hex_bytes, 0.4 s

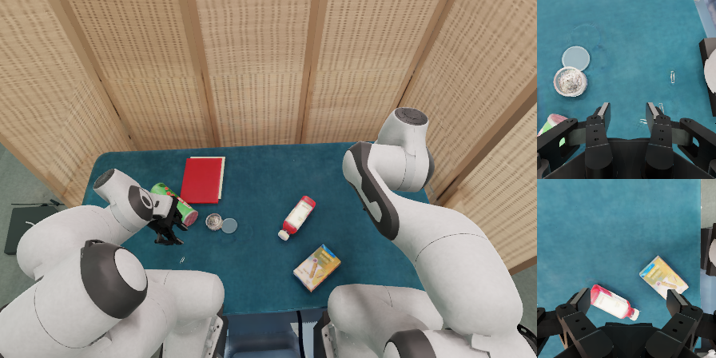R 301 816 492, -3 100 0, -10 0 -99, 85. L -275 992 441, 42 90 -7, -14 -1 -99, 41. Camera 1134, 1 83 56, 100 -2 0

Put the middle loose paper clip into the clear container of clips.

80080080080080080000271293E9A37F993A818869
